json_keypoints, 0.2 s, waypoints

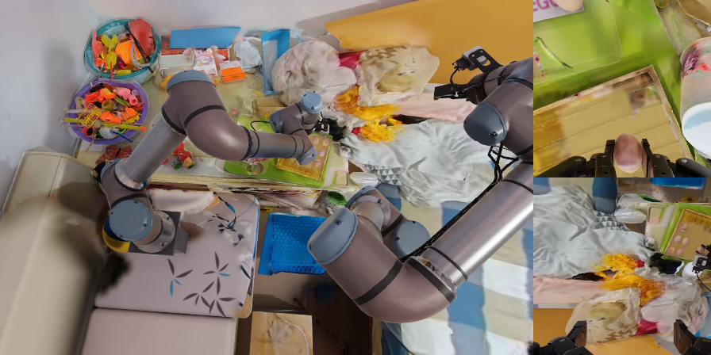R 376 -474 598, 46 4 -89, -3 100 3, 88. L 464 -114 97, 0 0 -100, 83 -55 0, 29. Camera -154 8 1295, 34 2 -94, 7 -100 1
{"right": {"points": [321.1, -479.3, 704.4, 377.6, -528.2, 596.2, 374.0, -420.7, 599.2]}, "left": {"points": [462.9, -114.1, 216.5, 484.0, -127.4, 96.6, 443.1, -100.2, 96.5]}}

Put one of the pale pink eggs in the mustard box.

{"right": {"points": [321.2, -479.3, 704.4, 377.7, -528.2, 596.2, 374.0, -420.7, 599.3]}, "left": {"points": [450.4, -137.9, 214.3, 459.1, -143.9, 94.3, 442.9, -131.5, 94.3]}}
